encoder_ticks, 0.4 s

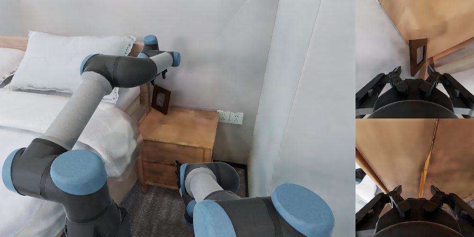R joints -162 31 41 -258 -77 88, 618 156 307, 85 52 11, 13 0 -99, 85. L joints -182 -22 29 -117 -91 123, 966 356 681, 34 -2 -94, -77 56 -29, 78. Camera -355 -80 1202, 84 20 -50, 23 -97 0
210,2395,2519,-892,1175,3045,85,-18,1801,2377,712,1018,3443,78

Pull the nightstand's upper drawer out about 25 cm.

207,2357,2557,-896,1179,3045,85,-24,1835,2381,638,1001,3431,71
